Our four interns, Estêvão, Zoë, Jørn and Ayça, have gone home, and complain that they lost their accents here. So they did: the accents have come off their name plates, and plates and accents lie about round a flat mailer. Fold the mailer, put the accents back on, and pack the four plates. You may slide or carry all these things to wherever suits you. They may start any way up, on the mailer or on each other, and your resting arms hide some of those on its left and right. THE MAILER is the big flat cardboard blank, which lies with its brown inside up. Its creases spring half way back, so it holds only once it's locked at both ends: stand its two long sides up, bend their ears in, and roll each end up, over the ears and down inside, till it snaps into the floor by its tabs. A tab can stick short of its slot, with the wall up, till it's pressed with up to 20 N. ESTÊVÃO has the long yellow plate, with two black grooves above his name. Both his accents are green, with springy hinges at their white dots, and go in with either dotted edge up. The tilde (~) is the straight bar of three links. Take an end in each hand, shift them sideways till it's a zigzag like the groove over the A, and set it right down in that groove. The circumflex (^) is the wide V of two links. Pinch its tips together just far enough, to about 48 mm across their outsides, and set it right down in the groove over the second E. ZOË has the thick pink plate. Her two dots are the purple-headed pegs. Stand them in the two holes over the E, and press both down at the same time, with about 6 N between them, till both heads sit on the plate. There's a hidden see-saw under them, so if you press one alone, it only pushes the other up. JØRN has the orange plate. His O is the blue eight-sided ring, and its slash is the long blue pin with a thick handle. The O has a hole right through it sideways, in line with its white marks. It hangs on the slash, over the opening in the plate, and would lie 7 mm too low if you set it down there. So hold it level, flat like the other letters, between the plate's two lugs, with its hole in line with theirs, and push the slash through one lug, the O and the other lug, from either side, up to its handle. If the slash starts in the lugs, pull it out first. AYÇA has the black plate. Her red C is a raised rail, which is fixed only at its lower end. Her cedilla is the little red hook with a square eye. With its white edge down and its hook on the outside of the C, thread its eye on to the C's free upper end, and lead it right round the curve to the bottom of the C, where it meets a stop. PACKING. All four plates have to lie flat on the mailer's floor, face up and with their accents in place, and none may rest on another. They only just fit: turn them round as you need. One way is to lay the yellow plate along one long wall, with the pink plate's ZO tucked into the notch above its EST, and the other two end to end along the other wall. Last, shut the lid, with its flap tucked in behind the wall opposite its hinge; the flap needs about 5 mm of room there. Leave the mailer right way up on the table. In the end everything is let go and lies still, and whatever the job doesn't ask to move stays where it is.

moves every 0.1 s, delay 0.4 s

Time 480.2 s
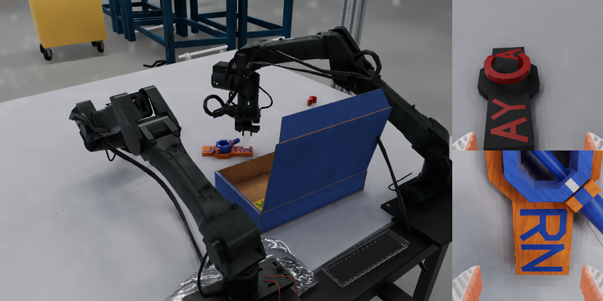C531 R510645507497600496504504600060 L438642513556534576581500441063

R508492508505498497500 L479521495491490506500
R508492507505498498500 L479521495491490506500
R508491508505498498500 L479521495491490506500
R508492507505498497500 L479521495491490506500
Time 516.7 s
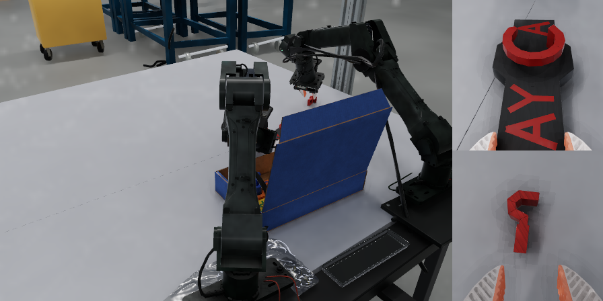C531 R569643586527587542585500447032 L530649518556545570578499438040

L498482503504499500490
L498484503503499500490
L498484503503499500490
L499484504504499500490
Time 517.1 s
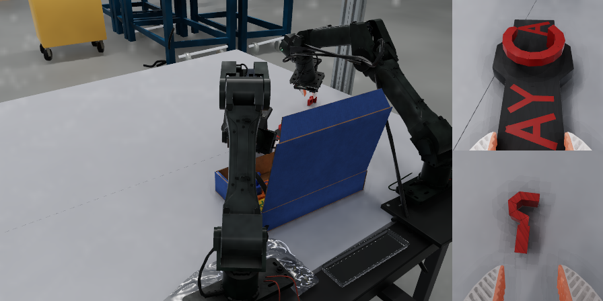C531 R569643586527586543585500447032 L530649518556544570579498439040

L499482504504499500490
L498483504504499500490
L498482504504499500490
L499483504504499500490
L499482504504499500490
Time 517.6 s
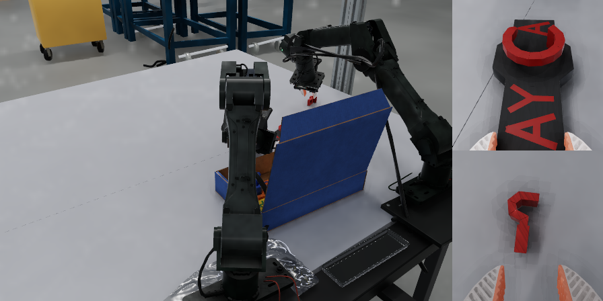C531 R569643586527586543585500447032 L530650517556545570579498439040

L498482504504499500490
L498482504504499500490
L499482504505499500490
L499482504505499500490
L498482504504499500490
L498482504504499500490
L499482505505499500490
L501469505507498499490
L502457506510497498490
L502458506509498499490
L501463504507498499490
L500474503505498499490
L498483502503498499490
L498487501
L498490501502498500490
L497493501501499500490
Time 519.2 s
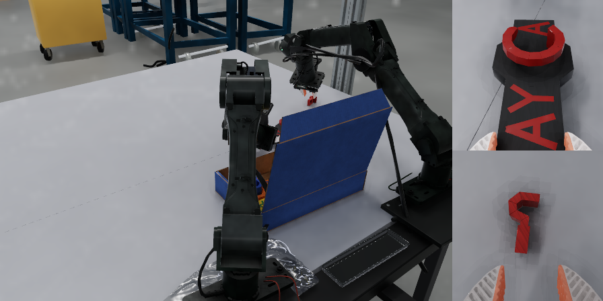C531 R569643586527586543585500447032 L530645518556542572579500439040

L497495501
L497497501500499500490
L498497501
L498496501
L499495502
L499495502
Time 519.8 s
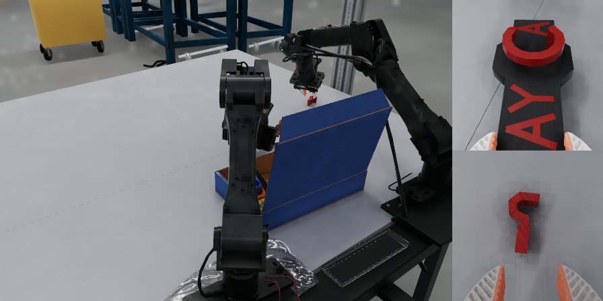C531 R569643586527586543585500447032 L530646518556543571579500439040

L499495502
L499495502
L499495502
L499495502
L499495502
L499495502
L499496501
L499495501
L499496501
L499496501
L499496501
L499496501
L499496501
L500500501
L501506501
L501507500
L500513499
L500514499
